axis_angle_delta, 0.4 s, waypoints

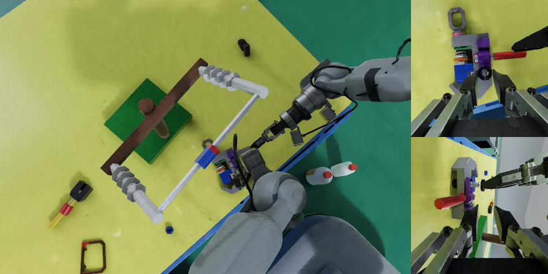R 475 -93 80, 8 96 -26, 2 26 97, 25. L 452 -35 72, 26 -6 -96, -27 -96 -1, 22. Camera 463 91 957, 14 -13 -98, -67 -74 0

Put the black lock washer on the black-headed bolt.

right position: 0.0 0.0 0.0; rotation: -0.32 0.63 0.71 0.1; gripper: 2.6
left position: -0.1 -0.2 -0.8; rotation: -0.62 0.55 0.57 0.3; gripper: 0.0
